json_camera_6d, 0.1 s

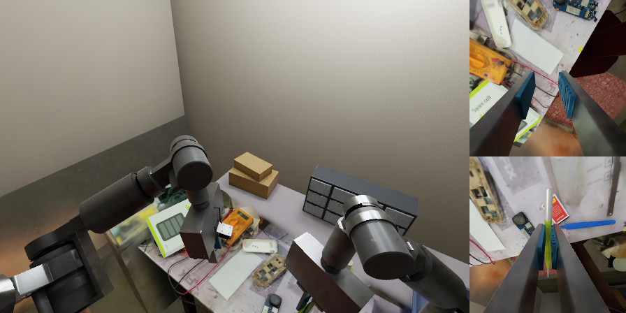R 154 333 491, -12 84 53, 57 49 -66, 7. L -50 237 558, 13 83 54, -17 56 -81, 30. Base. Camera 643, 0 -83 -56
{"right": {"position": [0.154, 0.333, 0.491], "rotation": [0.816, -0.223, 0.533, 0.566, 0.495, -0.659], "gripper": 0.007}, "left": {"position": [-0.050, 0.237, 0.558], "rotation": [0.978, -0.011, -0.211, -0.169, 0.556, -0.814], "gripper": 0.030}, "base": [0.000, 0.000, 0.000]}

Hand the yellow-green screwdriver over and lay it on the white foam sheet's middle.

{"right": {"position": [0.140, 0.332, 0.502], "rotation": [0.872, -0.156, 0.464, 0.473, 0.512, -0.717], "gripper": 0.000}, "left": {"position": [-0.050, 0.236, 0.558], "rotation": [0.977, -0.011, -0.211, -0.169, 0.557, -0.813], "gripper": 0.029}, "base": [0.000, 0.000, -0.001]}
